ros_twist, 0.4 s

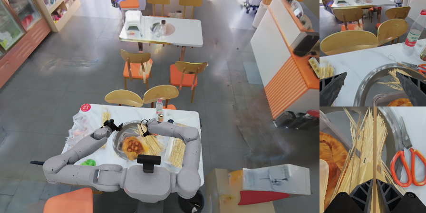R 457 52 77, 20 17 -97, 65 -76 0, 4. L 465 309 222, 80 -19 -56, -24 -97 -1, 83. Camera -169 -43 1407, 57 2 -82, 7 -100 3

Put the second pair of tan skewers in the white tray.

right_twist: {linear: {x: -0.051, y: -0.001, z: 0.023}, angular: {x: 0.00, y: 0.00, z: 0.00}}
right_gripper: {position: 0.000}
left_twist: {linear: {x: 0.000, y: 0.000, z: 0.000}, angular: {x: 0.00, y: 0.00, z: 0.00}}
left_gripper: {position: 0.083}
